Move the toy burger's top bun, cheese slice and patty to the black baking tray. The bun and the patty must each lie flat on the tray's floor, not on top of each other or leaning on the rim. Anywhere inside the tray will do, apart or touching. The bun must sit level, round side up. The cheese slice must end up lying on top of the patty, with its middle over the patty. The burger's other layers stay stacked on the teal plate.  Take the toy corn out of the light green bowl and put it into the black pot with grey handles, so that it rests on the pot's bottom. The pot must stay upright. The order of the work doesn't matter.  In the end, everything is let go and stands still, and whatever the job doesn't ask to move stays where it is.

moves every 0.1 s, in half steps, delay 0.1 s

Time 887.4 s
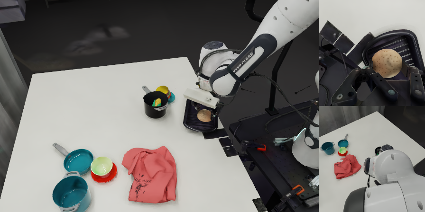C543 R550703446504600498418505557063e620554406

R473512533506502506490
R473512533506502506490
R471508533506502508490
R469502533506502508490
R471498533506502508490
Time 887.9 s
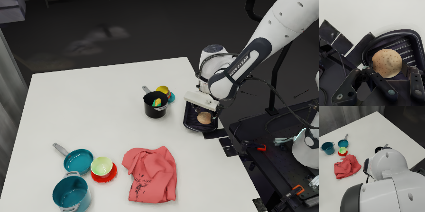C543 R551706446504600497418504557063e617556405

R471494533506504506490
R471492533506504506490
R469492533506504506490
R473494529506502506490
R477496519
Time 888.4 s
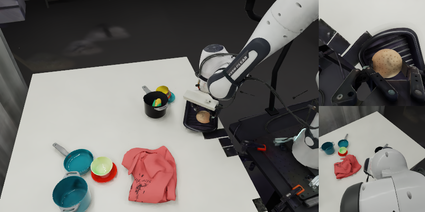C543 R549706448502600499418502557063e616556405

R488500510
R494502504
hold
hold
hold
